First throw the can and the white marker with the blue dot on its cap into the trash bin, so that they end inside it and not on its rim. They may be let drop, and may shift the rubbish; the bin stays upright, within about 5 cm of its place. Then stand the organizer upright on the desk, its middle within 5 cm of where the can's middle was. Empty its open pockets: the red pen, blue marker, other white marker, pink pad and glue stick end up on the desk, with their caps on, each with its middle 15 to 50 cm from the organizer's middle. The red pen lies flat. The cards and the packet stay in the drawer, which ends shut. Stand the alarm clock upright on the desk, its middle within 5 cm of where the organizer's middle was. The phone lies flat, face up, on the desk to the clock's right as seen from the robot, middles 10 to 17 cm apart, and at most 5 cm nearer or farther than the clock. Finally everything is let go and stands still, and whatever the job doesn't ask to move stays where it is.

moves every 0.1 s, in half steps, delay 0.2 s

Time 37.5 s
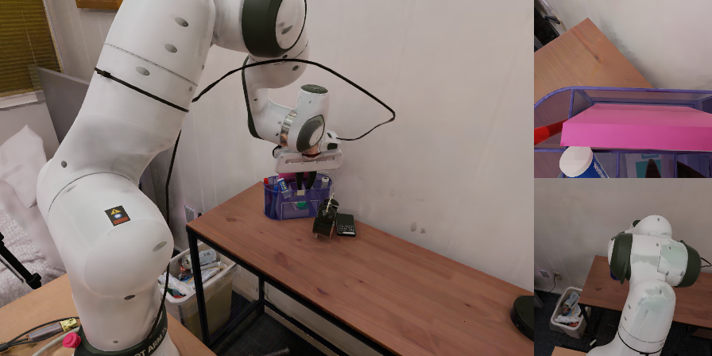C529 R531633468496597524599501515015e489502374

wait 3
R500500500500500500485
R500500500500500500485
hold
hold
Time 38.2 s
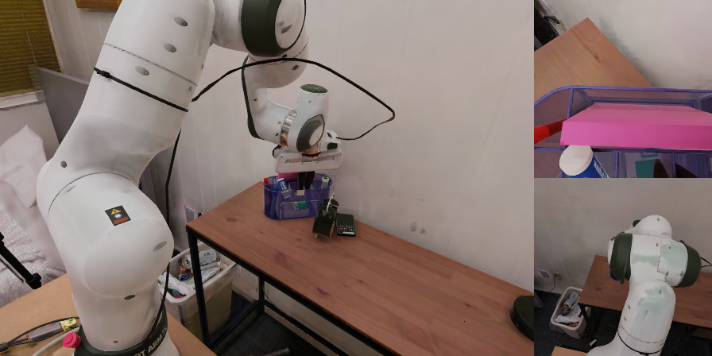C529 R531633468496597524599500515002e489501374

hold
hold
R499490498
R497478497
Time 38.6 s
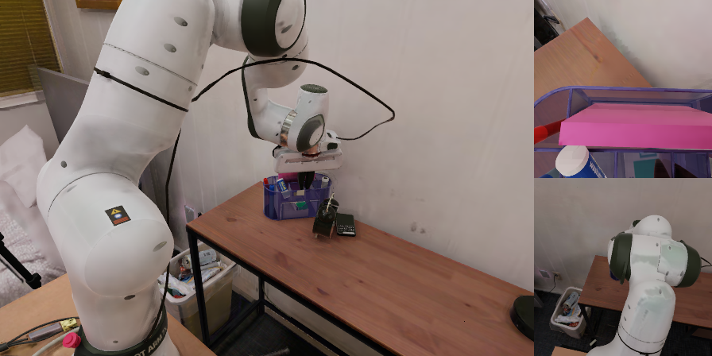C529 R531633468496597524599500515002e488501373

R496468495
R499462498
R500476500
R501490502
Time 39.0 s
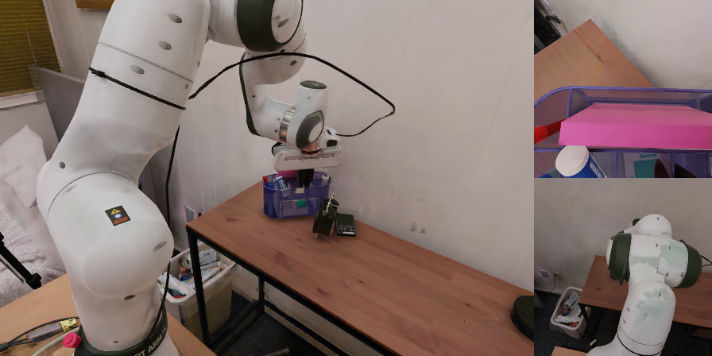C529 R530629467496597523599500515002e487499372

R503496503
R502494506
R502494506
R500496503
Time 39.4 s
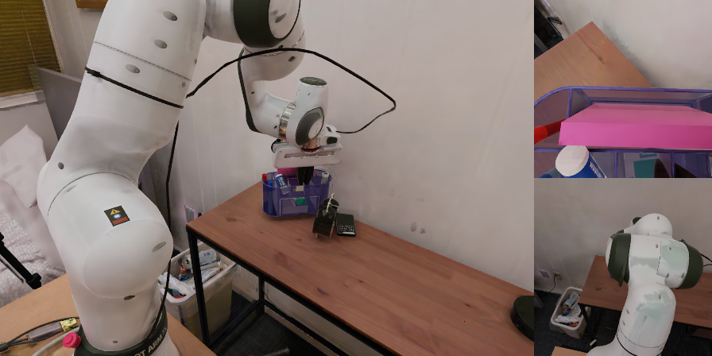C529 R530628467496597523599500515002e487498371

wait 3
R477494507
R452490512
R434486512500506500498
R437486507502514499498
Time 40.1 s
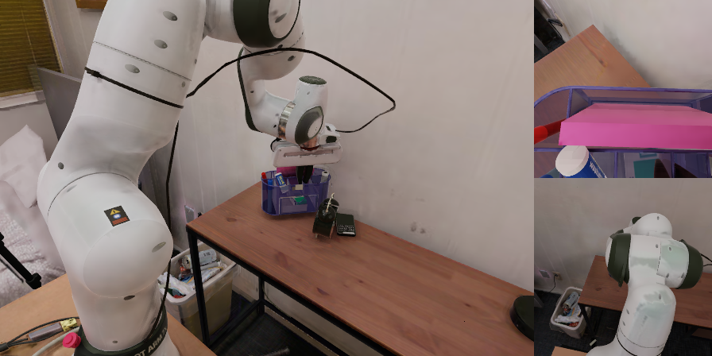C529 R526628468495597524599501515002e485497371

R446490499500526497498
R445492498500532497498
R441492496499534498498
R442490492502534499498
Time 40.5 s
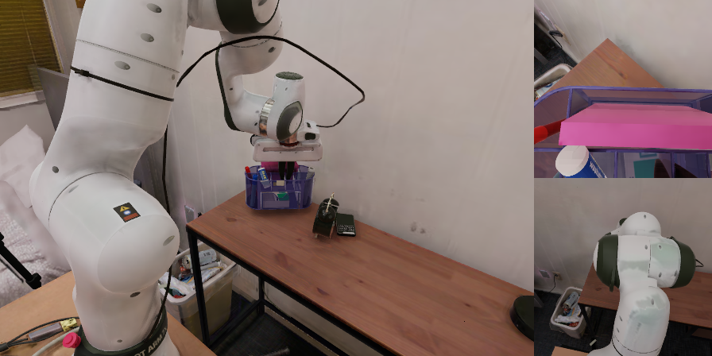C529 R513626469499597524600501499002e478494371

R447494482500534497498
R446496478500534497498
R447500472499534498498
R451500471502534499498
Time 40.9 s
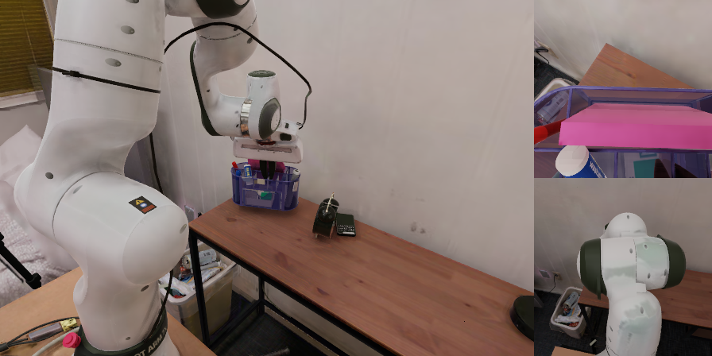C529 R501625467505597523596501474002e470490370

R456502464500534497498
R456504462500534497498
R459506459500532497498
R462508456502530499498
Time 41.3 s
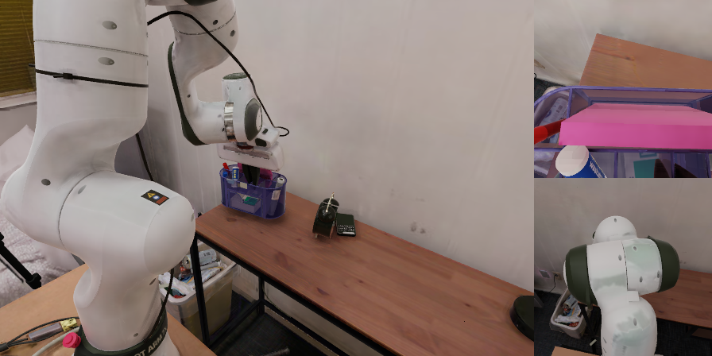C529 R490626460511597521587501450002e464487367

R465512454502518499498
R468510457502506499498
R480506475
R486504481
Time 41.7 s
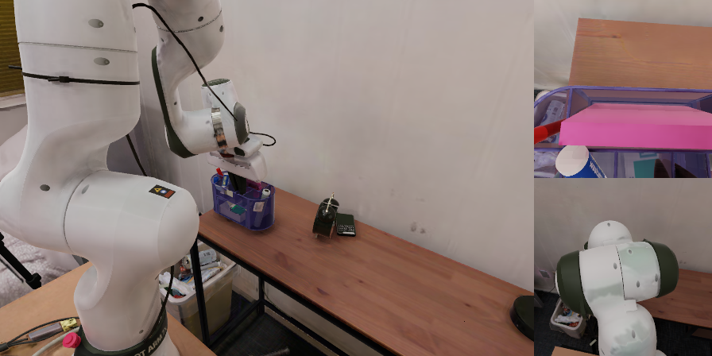C529 R482629451514597518579500438002e460485364

R487504482
R483506475
R487504479
R494500490
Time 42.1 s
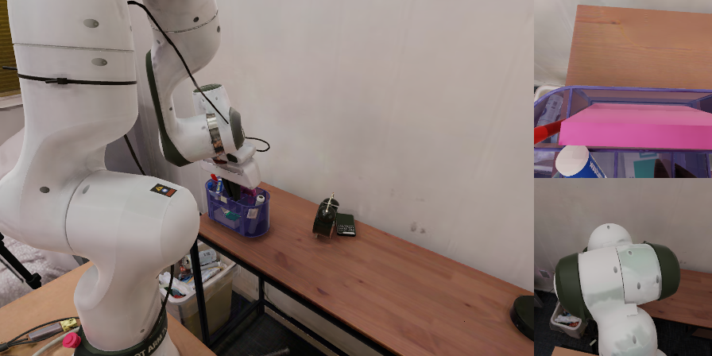C529 R479630446514597519579500438002e460484363

R497504497
R497510500
R501514502
R501516502
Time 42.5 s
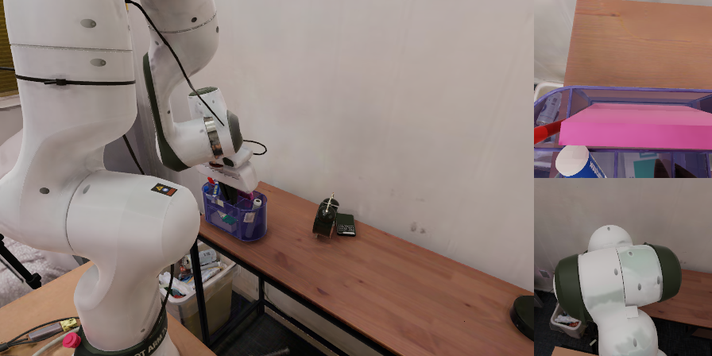C529 R478631444514597519579500438002e460484363

R501512504
R501504504
R500504503
R500504503
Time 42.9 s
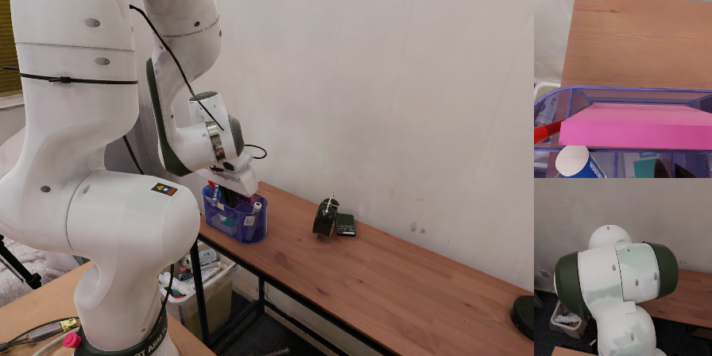C529 R478633444515597519579500438002e460485364

R500504503
R500504503
R500504503
hold
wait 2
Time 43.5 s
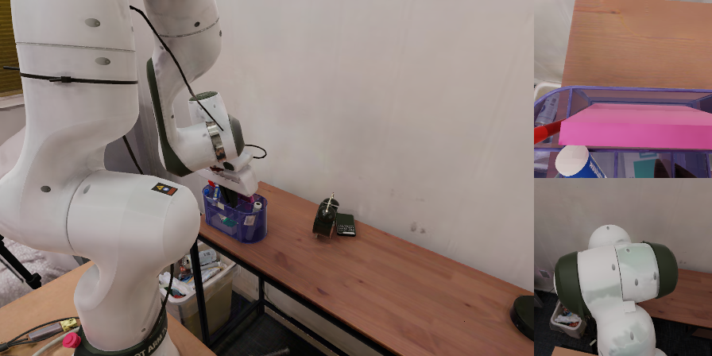C529 R478633445515597519579500438002e460485365

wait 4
R499504498500500500515
R499502498500500500515
R499490496500500500511
R499476493
R494450484
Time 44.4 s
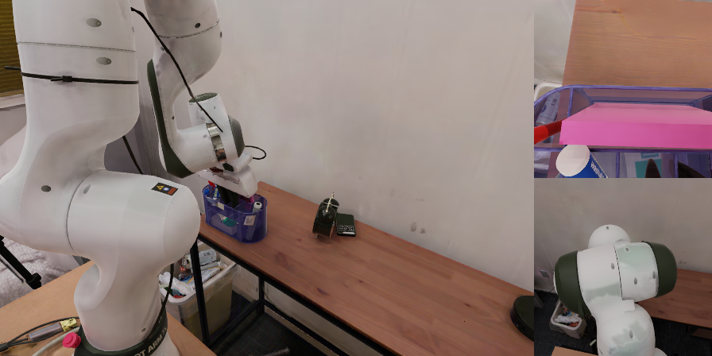C529 R478633445515597520579501438016e460484363

R489434478
R491440481494484500500
R497462487492468499500
R499478493492462499500
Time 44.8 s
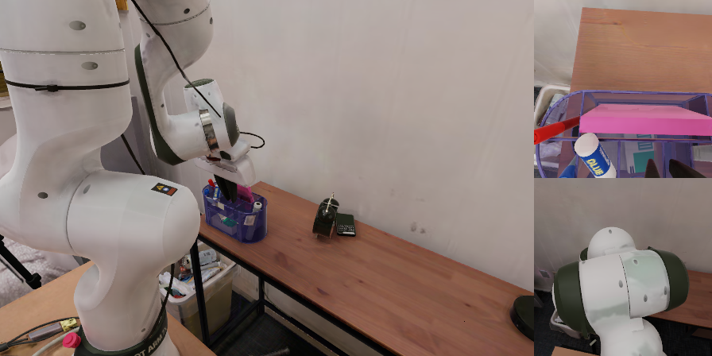C529 R477622443515597520582500442016e458481355

R500474494492462499500
R499468493492462499500
R498470494490462501500
R499472496492464499500
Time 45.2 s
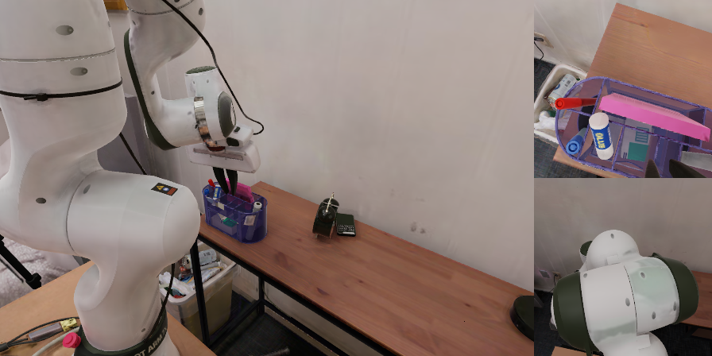C529 R477617443510598519595497468016e456480349

R499472496492464499500
R499470496493462501500
R499472496491462502500
R502472499490462501500
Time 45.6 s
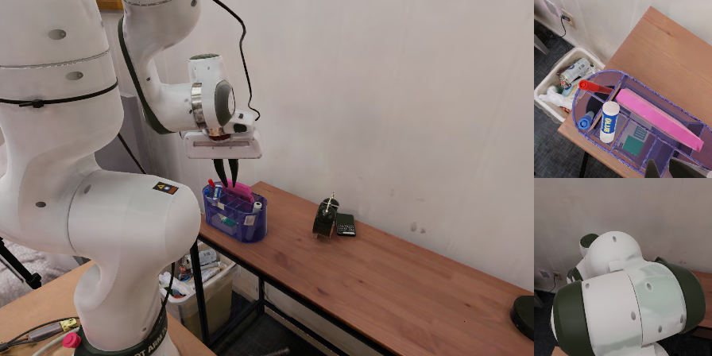C529 R477612444506599516600495495016e456479345

R501472502490462501500
R502472506492462499500
R505474506493462501500
R506482510492462499500
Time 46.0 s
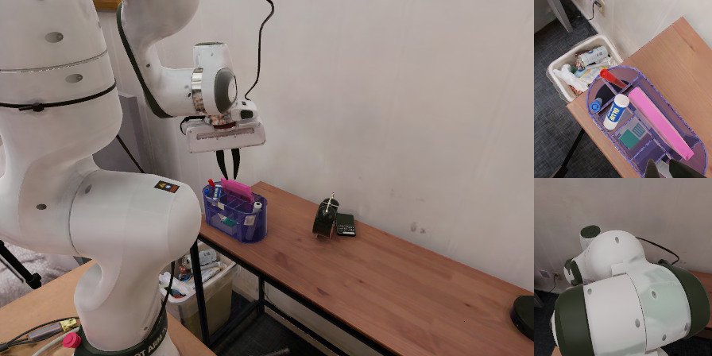C529 R478606446503599512597494524016e456479344

R507490515490462501500
R507502518490462501500
R509510519491462502500
R506514513493466501500
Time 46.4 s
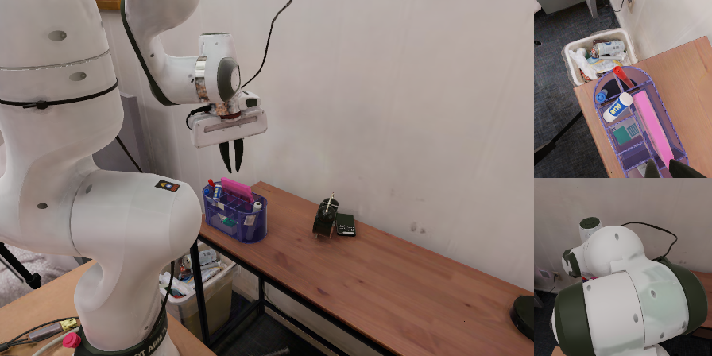C529 R480604449501600507586495550016e456479347

R502514509493472501500
R500512506493476501500
R500504500496488501500
R499506498497488503500
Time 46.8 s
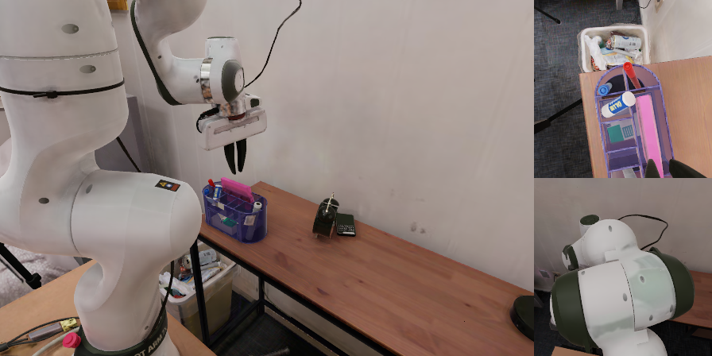C529 R481607452501600503573497568016e457480352

R497510497496482501500
R499514498496480501500
R498512501496482501500
R499504498497490500500
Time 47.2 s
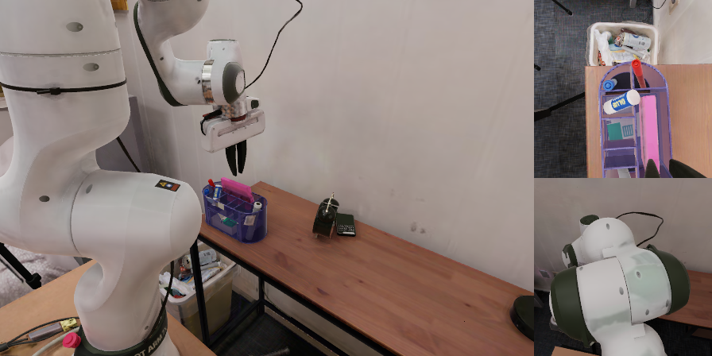C529 R481609453500600501565499576016e457481355

R497500497
R496498495
R498498494
R498500494
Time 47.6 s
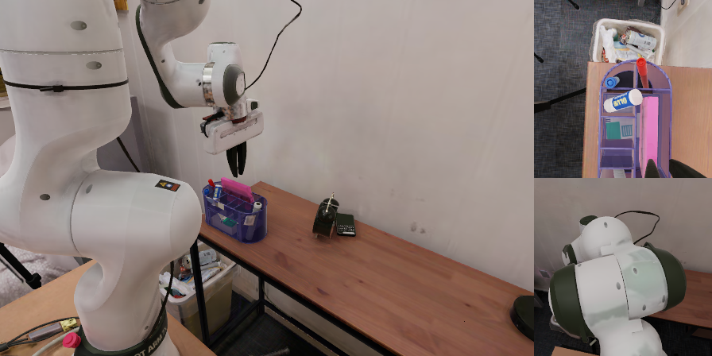C529 R481610453501600500562499578016e457482356

R498500494
R498500494
R498498494
R498498494
R499498496
R499498496
R499498496
R500498497
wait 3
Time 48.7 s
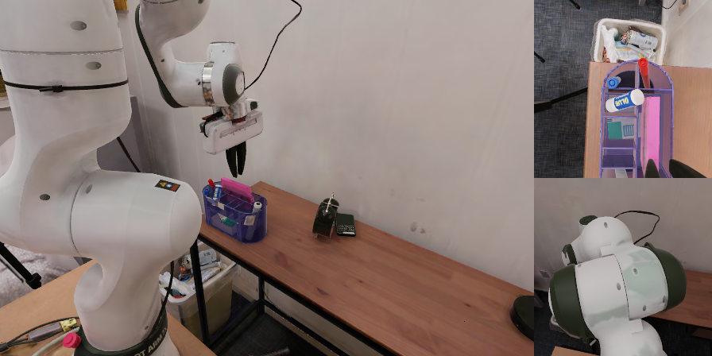C529 R481610453500600500562500578016e457482356

hold
R496512501501498502519
R492526507501498502519
R491538511501498502510
R492540512
R495522510
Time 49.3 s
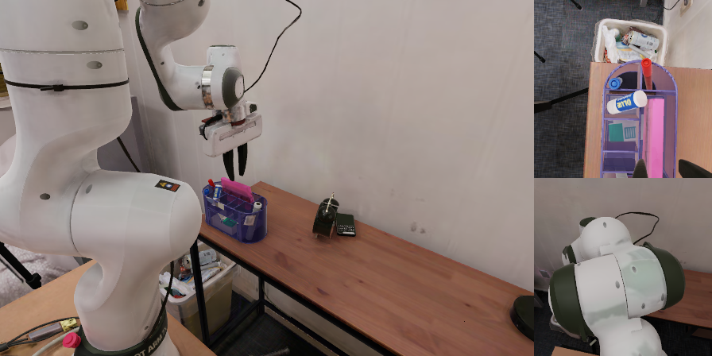C529 R480614453500600500561500579035e457482358

R498516507
R498518504
R497524505
R497522505
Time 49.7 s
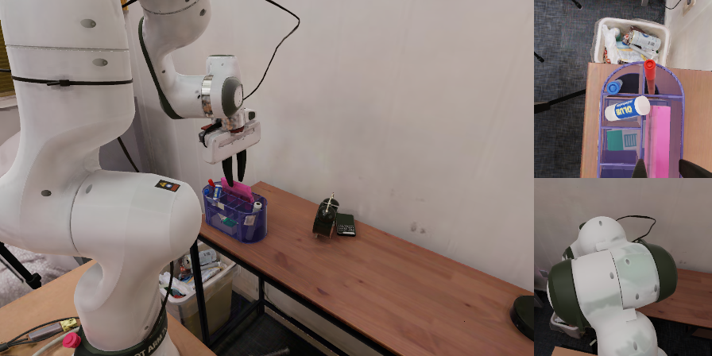C529 R479618454500600500561500579035e457484362

R497516505
R498514504
R498518504
R498516504
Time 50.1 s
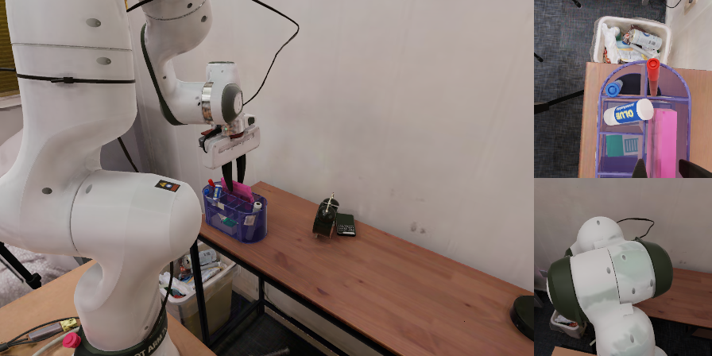C529 R479622454500600500561500580035e457485365

R498510504
R498502504
hold
hold
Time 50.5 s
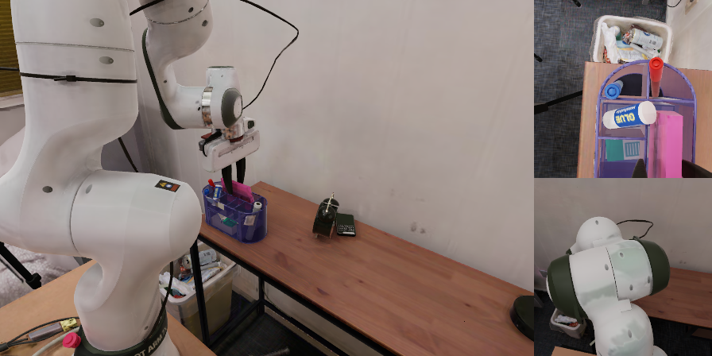C529 R478623455500600500561500580035e457485366

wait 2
R501502502500498500473
R501502502500498500473
R501502502500500500485
R497504497498500501491
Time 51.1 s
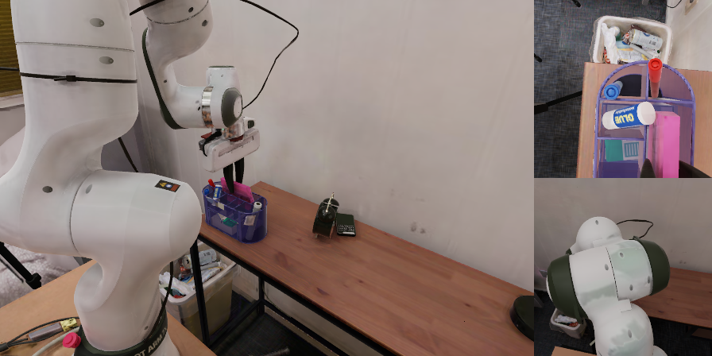C529 R479623455500600501560500580017e457485366

R497504497498500501491
R497504497498500501491
R497482497
R497460497
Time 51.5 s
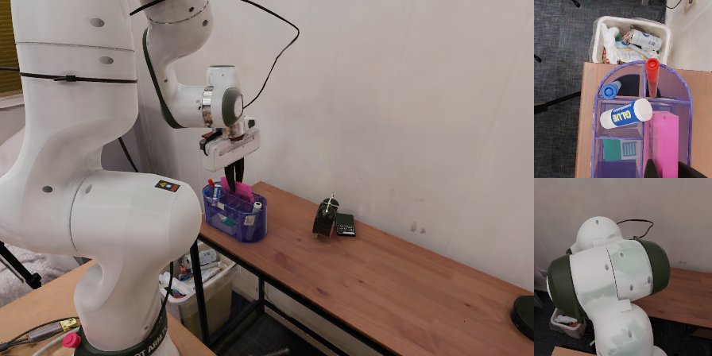C529 R479623455500600500560500580017e457485365

R500422500
R502402499
R502438499
R502482499
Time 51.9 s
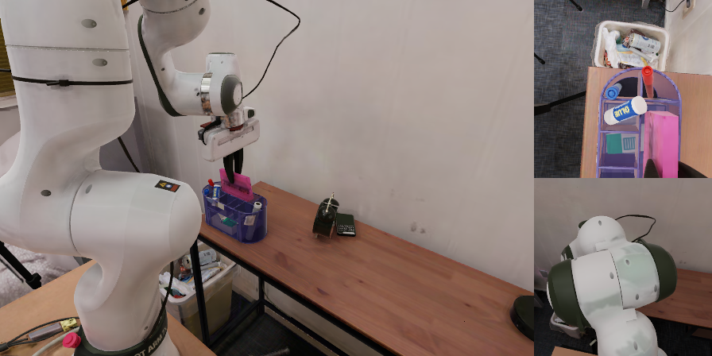C529 R478610455499600500560501580017e457483360

R503512500
R503504503
R503494500
hold
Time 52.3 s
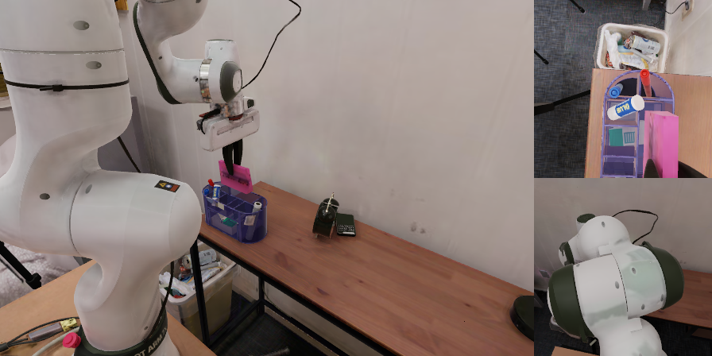C529 R478608455499600500560501580017e456482357

hold
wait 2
R522494483
R546488465
R563482453
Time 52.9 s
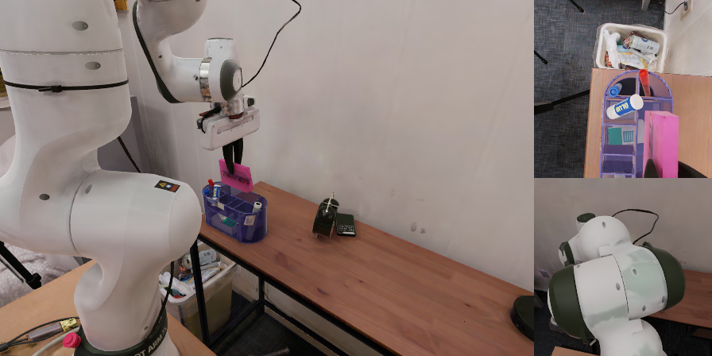C529 R479608454499600500560501580017e457481355

R556482454
R548488458
R551490455
R556492451500502500490
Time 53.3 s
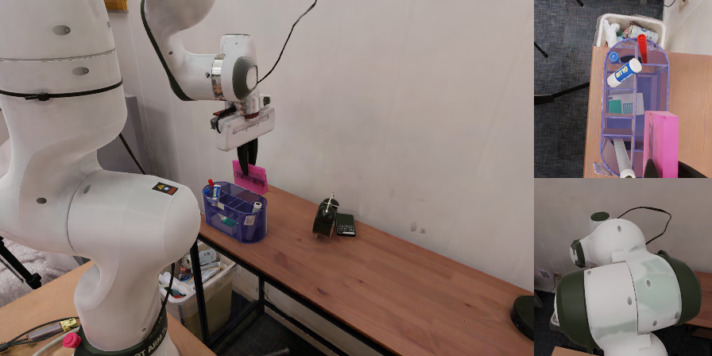C529 R491604445499600500561501580017e458480348

R553492451
R549498449
R547502451
R545512448
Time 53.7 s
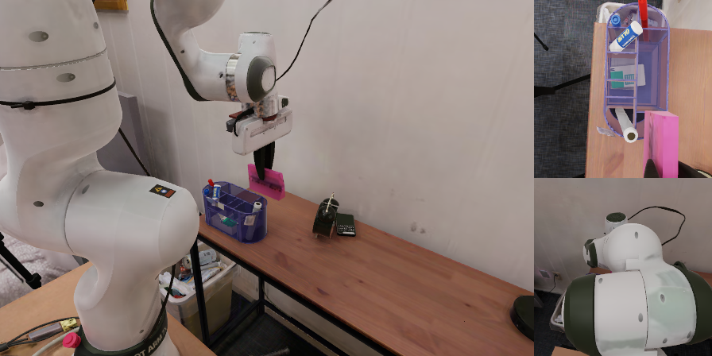C529 R503603435499600500562501579017e459479343

R540520449
R529534448
R523542451
R511554458
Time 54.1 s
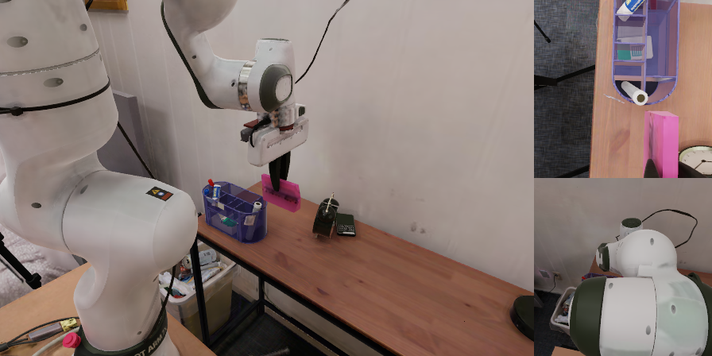C529 R511607424499600499562501579017e460478340

R505560464
R496566471502500499490
R493566474
R487564476
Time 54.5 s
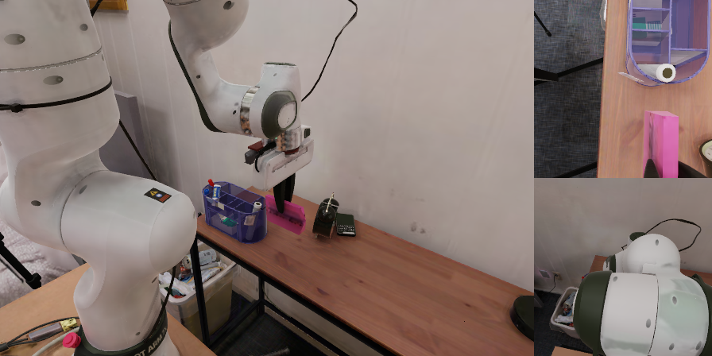C529 R512619416499600500562501579017e461479342

R486560483
R491540492
R490532495
R490528495
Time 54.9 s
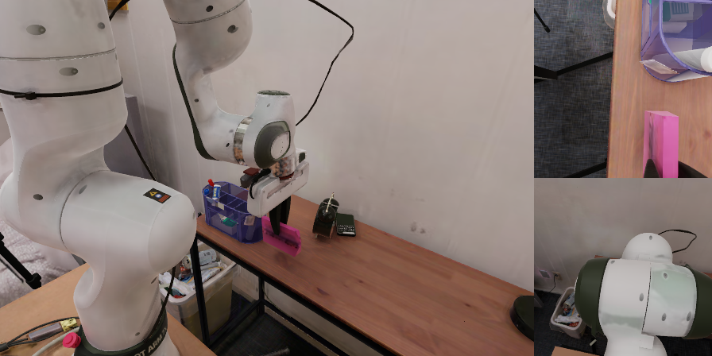C529 R509631412500600500562500579017e464481349

R489532494
R495528497
R496520498
R496510498
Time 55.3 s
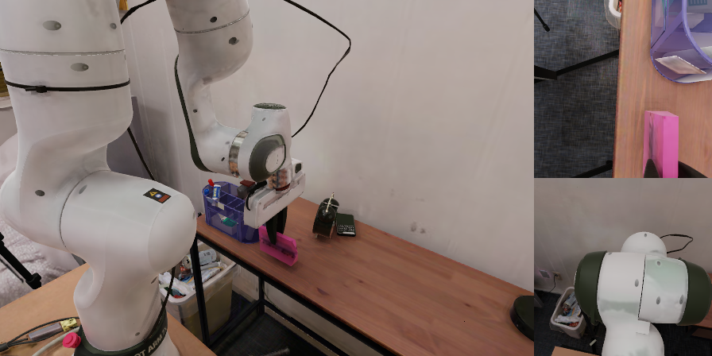C529 R507636410500600500562500579017e465482353

R498510501
R501512502
R501518502
R501518502
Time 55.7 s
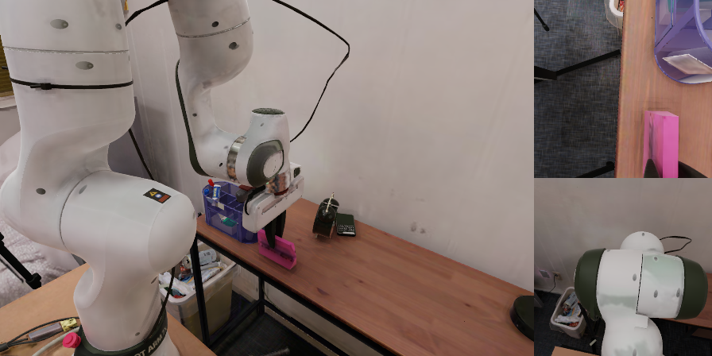C529 R507638410500600500562500579017e466483356

R503514503
R503506503
R504502502
R503502500
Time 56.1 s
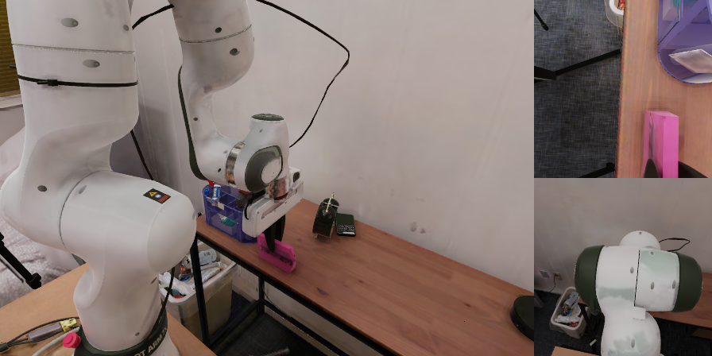C529 R507640410500600500562500579017e467484358

hold
hold
hold
hold
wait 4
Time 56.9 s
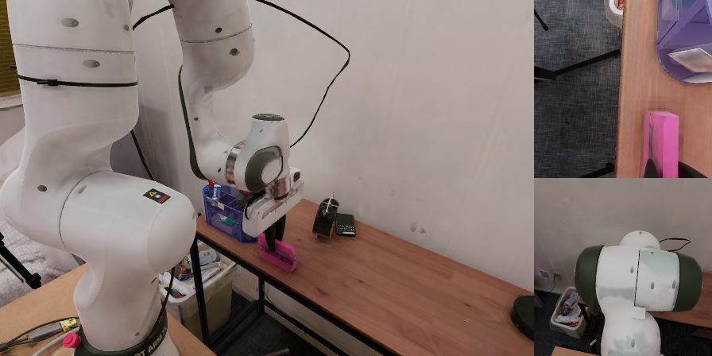C529 R507640410500600500561500579017e467484359

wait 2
R501502502500502500517
R501502502500502500517
R501490502500500500512
R498474501
R496452498
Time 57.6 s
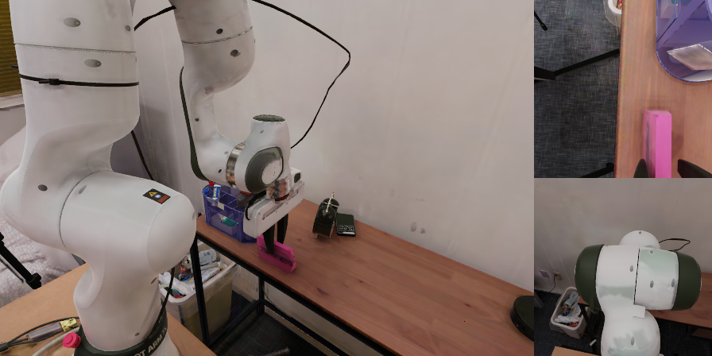C529 R507641410500600500562500579033e466484357

R496440495
R484426512
R474418528
R465432542
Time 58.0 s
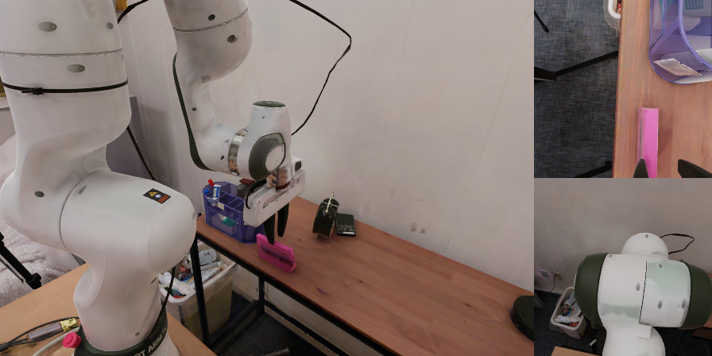C529 R507630411500600501562499579033e463481349

R465450542
R466470543496504501500
R463470546493508501500
R463472548487516503500
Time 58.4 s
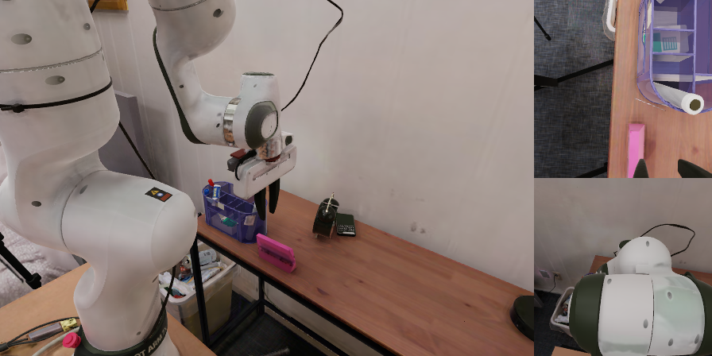C529 R500619420500600500562500578033e459479342

R463476548484522506500
R461480550481524506500
R461480550481524506500
R458484550481524506500
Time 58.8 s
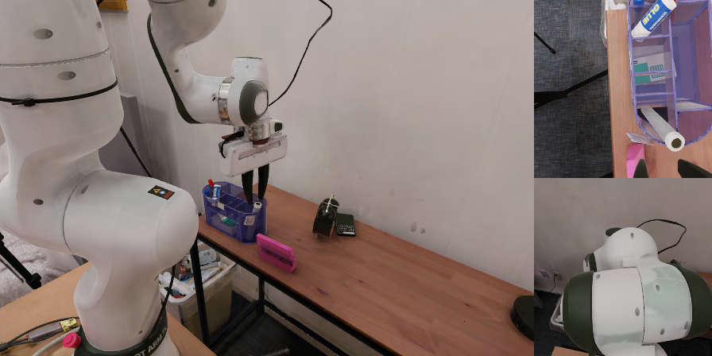C529 R492614431496599491572509568033e459480348

R460486551482524507500
R460490551481524506500
R460490551481524506500
R460492551481524506500
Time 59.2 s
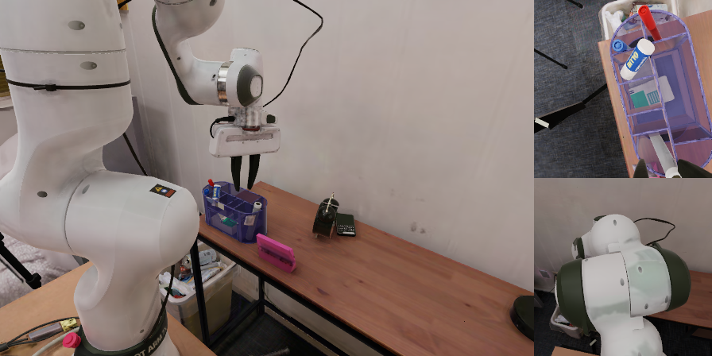C529 R484612441489597480582521553033e459483360

R460494551482524507500
R475494529488514505500
R479496524490510504500
R476496521489514502500
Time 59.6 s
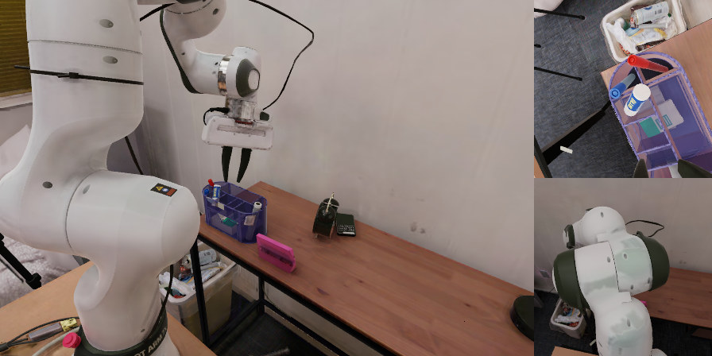C529 R476613451481594471588530538033e460489372

R471498531487514503500
R483500520491508502500
R491498511494508502500
R489494509496508501500
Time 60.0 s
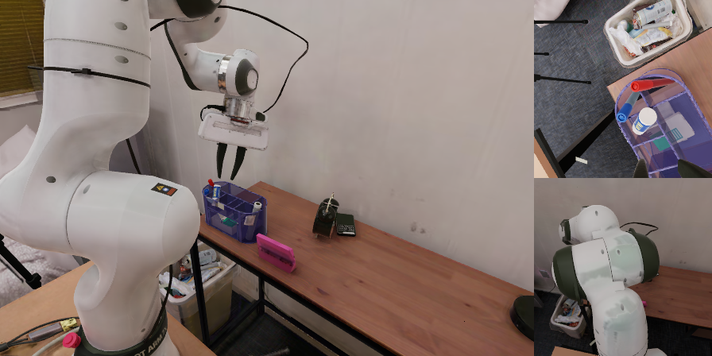C529 R472614456476591467590534528033e461493378

R486496515493508501500
R486500512494506500500
R489498509494506500500
R491496508496506501500
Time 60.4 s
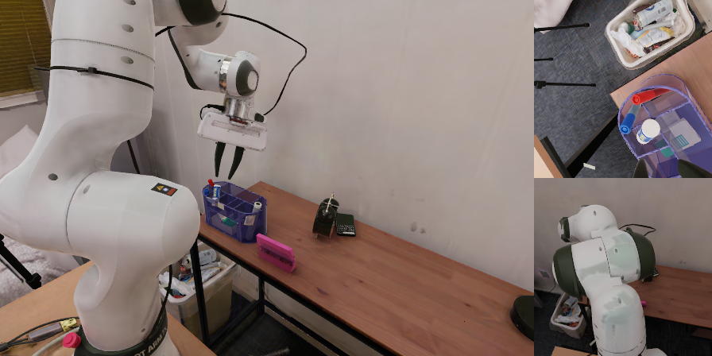C529 R470614458473590465591535522033e461495381

R489496509494506502500
R491498508496504501500
R495494504
R499492498
